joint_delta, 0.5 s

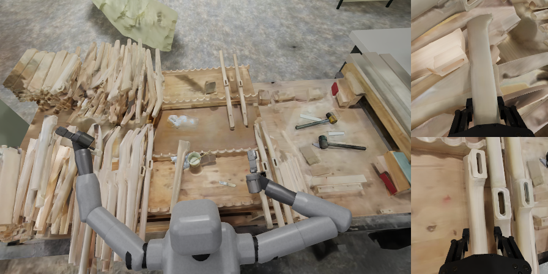R joints 130 74 -135 -134 141 32 -80, 388 -325 108, 52 -33 -79, -1 -93 37, 41. L joints -80 51 46 -46 -118 40 77, 565 641 177, 36 48 -80, 88 -47 12, 39. Camera -95 -15 1206, 56 -3 -83, -5 -100 0

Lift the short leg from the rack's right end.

R500500500500500500500501 L446721712082344230521461
